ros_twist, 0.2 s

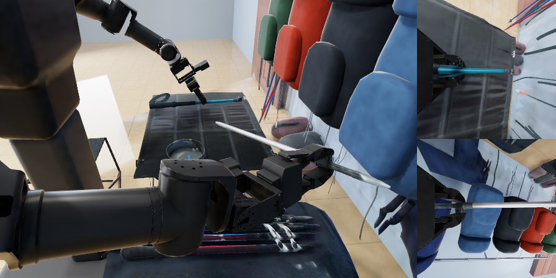R 654 -286 310, 91 41 0, -12 25 96, 29. L 462 571 46, 50 5 -86, 11 -99 1, 17. Camera 384 -659 627, 7 83 -56, 100 -8 0

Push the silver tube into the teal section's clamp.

right_twist: {linear: {x: 0.000, y: 0.000, z: 0.000}, angular: {x: 0.00, y: 0.00, z: 0.00}}
right_gripper: {position: 0.000}
left_twist: {linear: {x: -0.030, y: -0.090, z: 0.098}, angular: {x: -0.13, y: -0.06, z: -0.47}}
left_gripper: {position: 0.000}
